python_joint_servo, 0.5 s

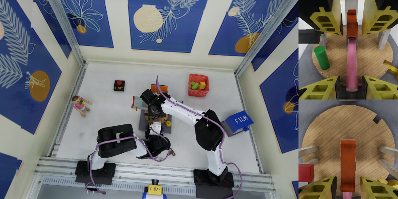R joints 50 120 96 -55 15 49, 325 7 70, 31 -2 -95, -3 -100 1, 26. L joints -71 114 39 32 -63 -39, 263 12 40, 95 -3 -31, -3 -100 0, 25. Camera -119 40 946, 52 2 -85, 7 -100 2
right.servo_j([0.870, 2.101, 1.680, -0.952, 0.256, 0.862])
right.gripper.move(0.026)
left.servo_j([-1.234, 1.991, 0.688, 0.559, -1.093, -0.680])
left.gripper.move(0.025)

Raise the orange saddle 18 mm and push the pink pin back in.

right.servo_j([0.871, 2.100, 1.683, -0.952, 0.245, 0.862])
right.gripper.move(0.025)
left.servo_j([-1.236, 1.985, 0.692, 0.553, -1.092, -0.683])
